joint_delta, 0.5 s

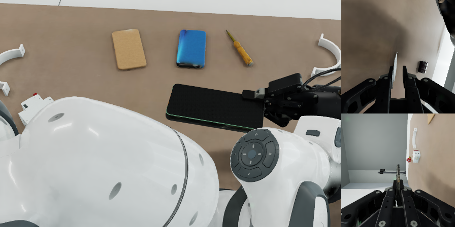R joints 13 19 -10 -131 98 91 -60, 504 -111 147, 7 100 0, 1 0 -100, 9. L joints -61 38 -12 -99 -49 187 -36, 382 -312 58, 29 -67 -68, 26 -63 73, 20. Camera 9 4 717, 62 4 -79, 7 -100 1

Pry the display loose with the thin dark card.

R500500500500500501501491 L381464646474506423419501
